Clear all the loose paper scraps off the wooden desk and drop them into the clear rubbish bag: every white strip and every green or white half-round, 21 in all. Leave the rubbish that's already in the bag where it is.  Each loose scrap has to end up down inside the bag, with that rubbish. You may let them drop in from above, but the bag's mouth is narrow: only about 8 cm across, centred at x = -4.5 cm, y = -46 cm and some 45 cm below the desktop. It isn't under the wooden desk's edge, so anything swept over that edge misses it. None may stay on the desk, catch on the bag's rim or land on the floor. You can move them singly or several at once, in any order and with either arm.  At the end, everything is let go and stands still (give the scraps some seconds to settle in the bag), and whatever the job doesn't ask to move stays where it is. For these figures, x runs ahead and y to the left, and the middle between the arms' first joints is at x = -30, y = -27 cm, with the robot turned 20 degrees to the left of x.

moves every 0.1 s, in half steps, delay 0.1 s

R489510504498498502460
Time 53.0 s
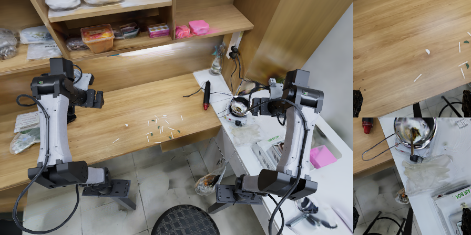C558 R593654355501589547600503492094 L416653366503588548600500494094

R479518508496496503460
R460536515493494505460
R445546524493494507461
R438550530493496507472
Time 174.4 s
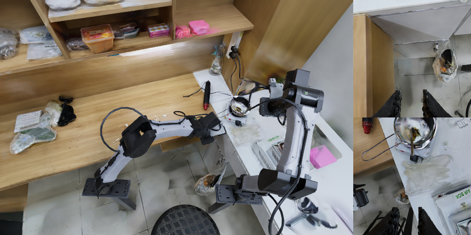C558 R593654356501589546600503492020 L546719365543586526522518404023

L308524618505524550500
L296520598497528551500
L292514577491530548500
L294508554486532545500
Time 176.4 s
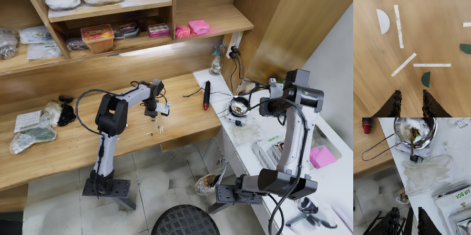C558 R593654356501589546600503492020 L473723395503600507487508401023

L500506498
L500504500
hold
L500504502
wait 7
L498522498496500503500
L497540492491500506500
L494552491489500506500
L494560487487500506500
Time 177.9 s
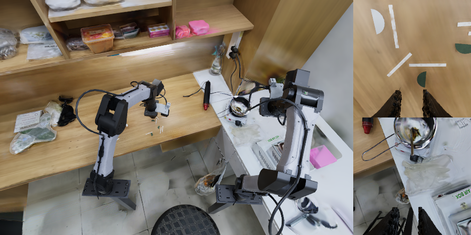C558 R593654356501589546600503492020 L473725394502600505487505401023

L494558487487500506500
L494552489489500506500
L494548489489500506500
L494546489489500506500
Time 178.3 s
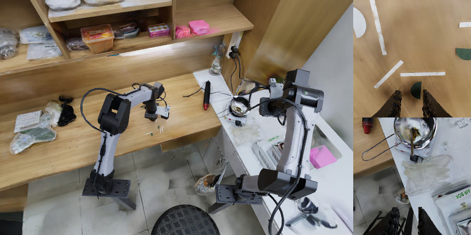C558 R593654356501589546600503492020 L472730393500600501487501401023

L494544489491500506500
L494542489491500506500
L494544489491500506494
L494546489489500506494
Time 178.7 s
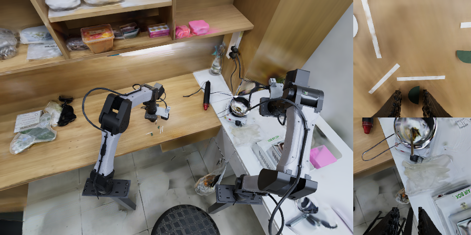C558 R593654356501589546600503492020 L472731393500600500487500401021

L494548487489500506489
L493548483487500506492
L490548481487500506487
L490548481487502506491
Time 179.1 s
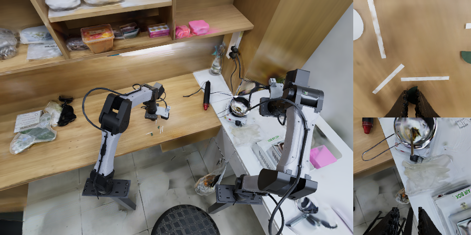C558 R593654356501589546600503492020 L472731393500600501487501401008

L494532487491502506493
L497514492496500503493
L500494498500500500493
L503472504506500497493
L505452507511500496493
L506430513517500493493
L506436511515500493493
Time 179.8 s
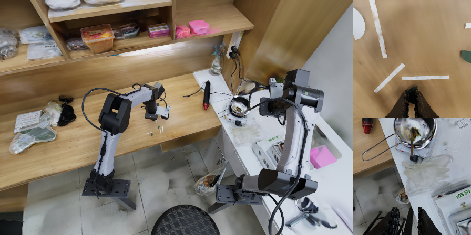C558 R593654356501589546600503492020 L473728394501600503487503401008

L503456506509500496493
L502478500
L500490498
L500490498
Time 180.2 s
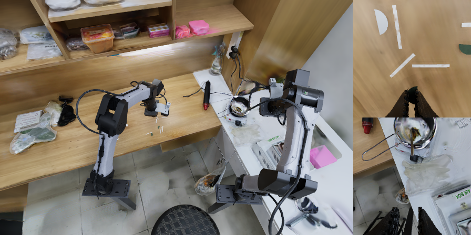C558 R593654356501589546600503492020 L473724395503600507487507401008

L500490498
L500490498
L500490500
L500490500
L502490502
L502490502
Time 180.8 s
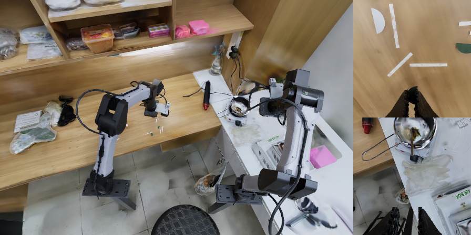C558 R593654356501589546600503492020 L473724394503600506487506401008

L503490504
L501492504
L501494504
L501498504
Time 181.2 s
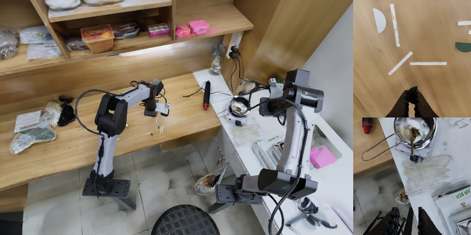C558 R593654356501589546600503492020 L473723395503600507487507401008

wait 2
L514500501502500500493
L555500498506504497493
L612498492511508492493
L682500473516510485493
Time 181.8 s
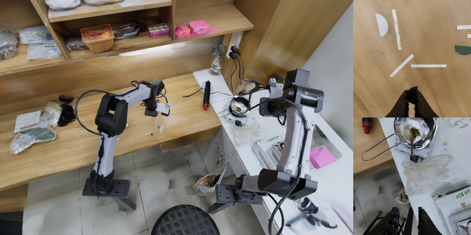C558 R593654356501589546600503492020 L478721394505599509485510402008

L736510445517512481493
L769524412514512475493
L781538378509510472493
L688546415502500479493
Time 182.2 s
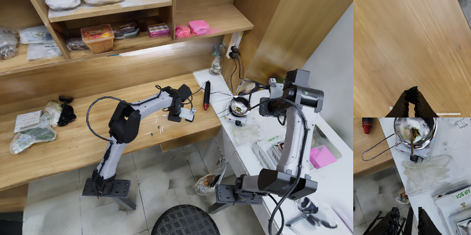C558 R593654356501589546600503492020 L520716378519597517472521407008

L680542396500498476493
L682534373497496472493
L704530335496500466493
L654534364495502474493
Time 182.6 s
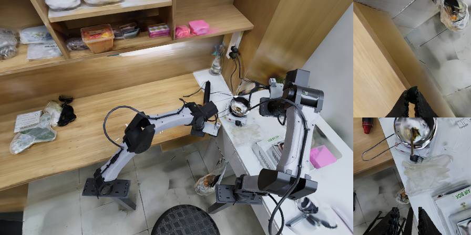C558 R593654356501589546600503492020 L548715357532593516470526408008

L631536360494502477493
L601538394492496481493
L582536436493492483493
L559540465496492487493
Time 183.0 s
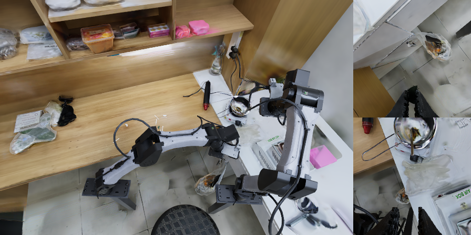C558 R593654356501589546600503492020 L564714333541591511466526410008

L539542489497492492493
L529544505499492494493
L526544509499494496493
L524544510499494496493
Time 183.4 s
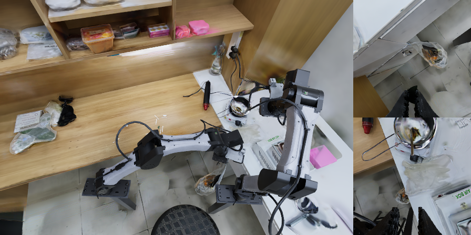C558 R593654356501589546600503492020 L566714330542590511467526409008

L524544510499496496493
L520542509
L516526507
L511506506
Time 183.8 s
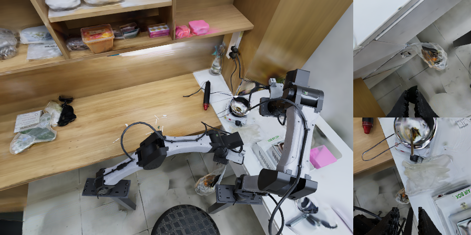C558 R593654356501589546600503492020 L568721330542590510469525408008

L509492504
L505490505
L501492504
L498496502
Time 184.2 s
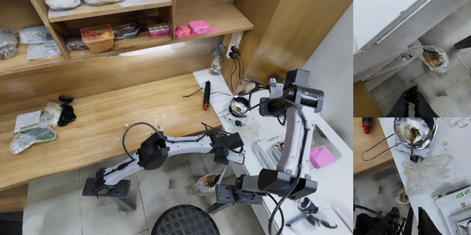C558 R593654356501589546600503492020 L569720331544589511469526408008

L496498501
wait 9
L498498500500500500516
L498498500500500500516
L498498500500500500513
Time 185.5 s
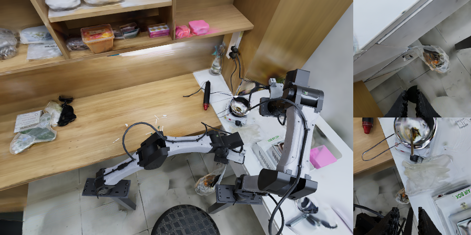C558 R593654356501589546600503492020 L569720331544589511470526408022

hold
hold
hold
L500494500
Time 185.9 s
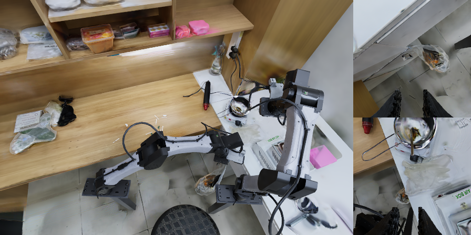C558 R593654356501589546600503492020 L569720331543589511469526408023

L500494500
L500494500
L500494500
L502492500
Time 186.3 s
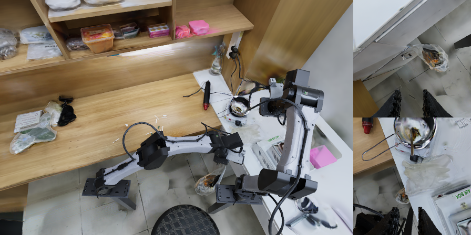C558 R593654356501589546600503492020 L569721331543590511469526408023

L502490502
L504490501
L504490501
L504490501
L501490506500498498500
L489492518496488499500
L473492540492476501500
L452496560486460503500
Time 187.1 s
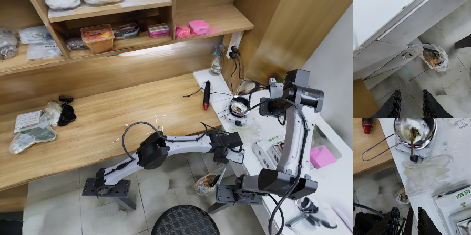C558 R593654356501589546600503492020 L568720333543590512473525407023

L431504578481446506500
L409510590475432507500
L393512595473422507500
L379512595469412508500
